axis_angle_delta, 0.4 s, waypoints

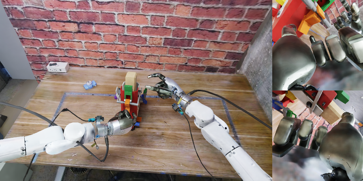R 634 -45 280, 11 99 0, -98 10 19, 70, tips -9 -121 249, -6 -204 250, 12 -136 156, 36 -137 150, 50 -146 133. L 537 54 168, 98 -9 -19, -9 -100 1, 45, tips -45 144 230, -43 200 228, -16 150 130, 6 152 125, 21 163 111. Camera 35 -25 880, 68 4 -74, 7 -100 0

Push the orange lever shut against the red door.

right position: 0.0 0.0 0.1; gripper: 7.2; thumb: 0.0 0.0 0.0; index: 0.0 0.1 0.0; middle: 0.0 0.0 0.0; ring: 0.0 0.0 0.0
left position: 1.4 -0.1 -0.2; rotation: -0.05 -1.00 0.02 0.5; gripper: 4.3; thumb: 0.0 -0.1 0.0; index: 0.0 0.0 0.0; middle: 0.0 0.0 0.0; ring: 0.0 0.0 0.0
